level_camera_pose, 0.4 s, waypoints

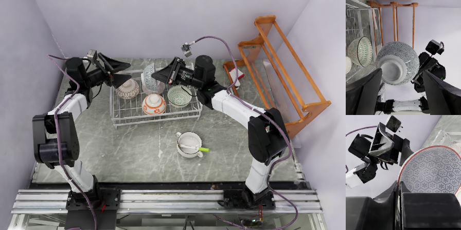R -40 670 583, -90 4 44, 29 80 52, 4. L -155 694 621, 77 6 64, 10 -100 -2, 67. Camera 967, 3 85 52, 100 -4 0
R490667396410504544529580552004 L461674405577506564510400498067

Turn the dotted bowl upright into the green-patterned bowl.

R498675392424547546565549557000 L458683410561546564556417507066
